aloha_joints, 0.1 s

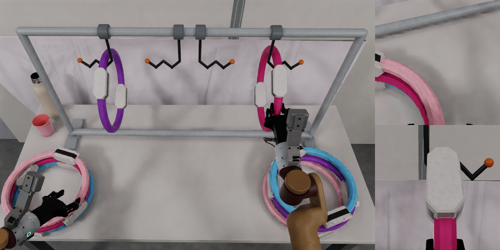R joints 18 18 -4 -113 22 34 -13, 593 -268 328, 100 -4 0, -4 -100 0, 22. L joints 50 60 -40 -114 -55 26 -25, 413 362 136, 74 -37 -57, -45 -90 0, 55. Camera 1 1 1008, 62 -1 -79, -2 -100 -1
[0.873, 1.042, -0.703, -1.986, -0.967, 0.452, -0.442, 0.78, 0.316, 0.323, -0.076, -1.971, 0.382, 0.590, -0.232, 0.31]

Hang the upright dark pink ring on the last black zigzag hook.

[0.872, 1.042, -0.702, -1.987, -0.966, 0.449, -0.441, 0.79, 0.286, 0.319, -0.085, -1.955, 0.370, 0.549, -0.234, 0.00]
